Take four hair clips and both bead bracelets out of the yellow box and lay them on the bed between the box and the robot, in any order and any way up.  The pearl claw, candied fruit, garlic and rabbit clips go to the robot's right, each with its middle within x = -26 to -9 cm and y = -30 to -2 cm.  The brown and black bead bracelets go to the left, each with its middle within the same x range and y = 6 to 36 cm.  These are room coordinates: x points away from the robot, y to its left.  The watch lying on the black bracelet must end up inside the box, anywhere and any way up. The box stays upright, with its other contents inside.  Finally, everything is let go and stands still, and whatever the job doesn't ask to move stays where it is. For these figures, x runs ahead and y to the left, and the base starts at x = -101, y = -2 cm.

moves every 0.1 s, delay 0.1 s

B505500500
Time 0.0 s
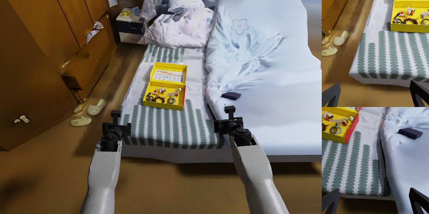C553 R579681363504562579599488505089e576652212 L440682359493561579599511501089e451652207 E500553

L501502499 B510501500
R502501499 L501502499 B515502499
L501501499 B518502499
L501501499 B520503499
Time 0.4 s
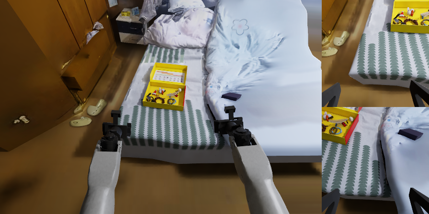C553 R580680366504562579599488504089e576650215 L442681363494561579599511500089e451650211 E500553

L501502499 B520503500
L501502499 B520503499
B520503499
B520503499
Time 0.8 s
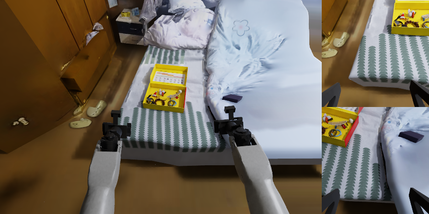C553 R578683365503562579599488506089e577653214 L439683359492561579599511502089e451653208 E500553

B520503500
B520503500
B520503499
B520503499
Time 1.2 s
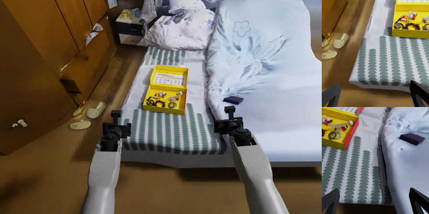C553 R584682364504562579599488505089e581652212 L445682360493561579599511501089e455652208 E500553

B520503499
B520503500
B520504499
B520504499
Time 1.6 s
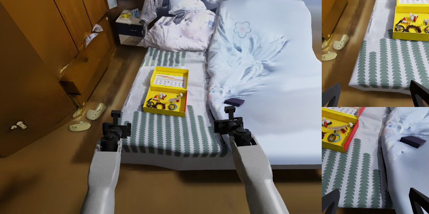C553 R585684368504562579599488505089e582654216 L446684363493561579599511501089e457654211 E500553

B520504499
B520503499
B520503499
B520503499
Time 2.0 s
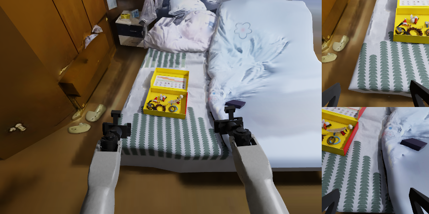C553 R580682362504562579599488505089e577653211 L441683358493561579599511501089e452653206 E500553

B520503499
B520503499
B520503499
B520503499
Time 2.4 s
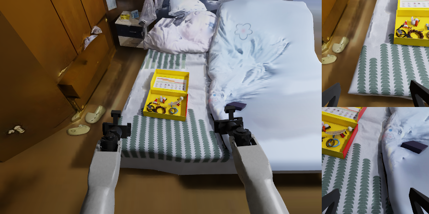C553 R580684365502562579599488507089e580654214 L441685358491561579599511503089e455654206 E500553

B520503499
B520503499
B520503499
B520504499
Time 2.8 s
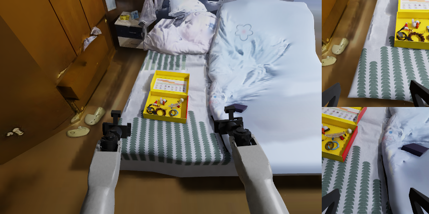C552 R583680372504562579599488505089e580650220 L445680368493561579599511501089e455650216 E500553

B520504499
B520504499
B520503499
B520503499
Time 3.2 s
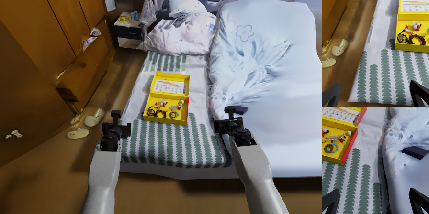C553 R580679367504562579599488504089e576649215 L441679363494561579599511500089e450649211 E500553

B520503499
B520503499
B520503499
B520503499
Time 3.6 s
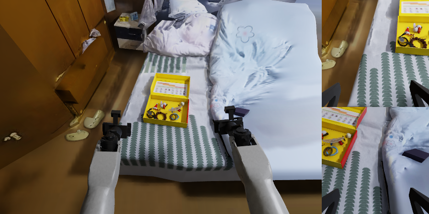C553 R583682364504562579599488505089e580653212 L445683359493561579599511501089e455653207 E500553

B520503499
B520503499
B520503499
B520504499
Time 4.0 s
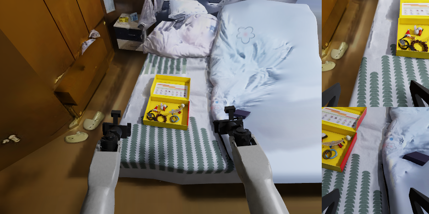C553 R585685368504562579599488505089e582655216 L446686363493561579599511501089e456655211 E500553

B520504499
B520504499
B520503499
B520503499
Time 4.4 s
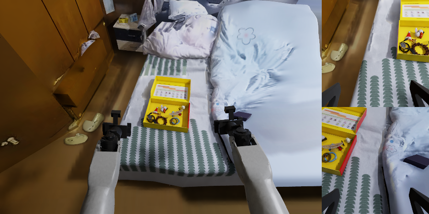C553 R584681359504562579599488504089e580651207 L446681356494561579599511500089e455651204 E500553

B520503500
B520503500
B520503499
B520503499
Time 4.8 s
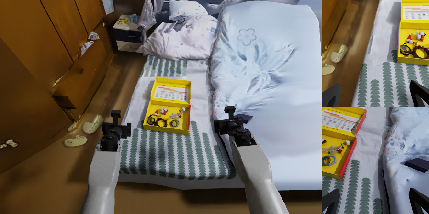C553 R583681366504562579599488505089e579651214 L444681362493561579599511500089e454651210 E500553

B520503499
B520503499
B520503499
B520504499
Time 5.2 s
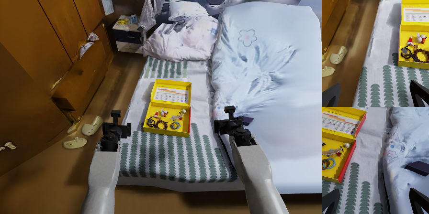C553 R587681365504562579599488505089e584651213 L448682360493561579599511501089e459651208 E500553

B520504499
B520504499
B520503499
B520503499
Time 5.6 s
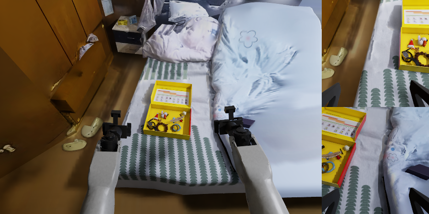C553 R582681364504562579599488505089e578652212 L443682360493561579599511500089e453652208 E500553

B520503499
B520503499
B520503499
B519503499
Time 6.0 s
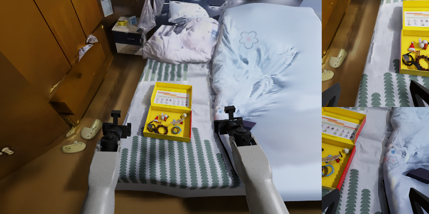C553 R584683365504562579599488505089e581653213 L446684360493561579599511501089e456653208 E500553

B519503499
B520503499
B520503499
B520503499
